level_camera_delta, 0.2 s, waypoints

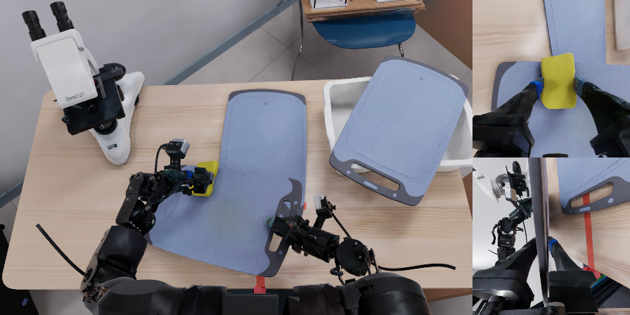R 29 854 214, -79 41 45, 39 91 -16, 7. L -140 917 354, 46 79 41, 89 -40 -23, 51. Camera 994, -5 91 40, 100 6 0

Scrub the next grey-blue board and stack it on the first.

R500499502501500500493 L535490482501509499459
